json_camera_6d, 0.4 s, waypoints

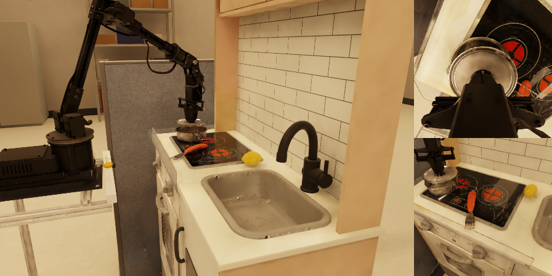R -48 -61 943, -1 96 28, 77 18 -61, 3. Camera 287, 0 -96 -29
{"arm": {"position": [-0.048, -0.061, 0.943], "rotation": [0.637, -0.213, 0.741, 0.771, 0.183, -0.610], "gripper": 0.003}}

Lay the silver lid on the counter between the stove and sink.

{"arm": {"position": [-0.007, -0.018, 0.796], "rotation": [0.636, -0.215, 0.741, 0.772, 0.177, -0.610], "gripper": 0.000}}
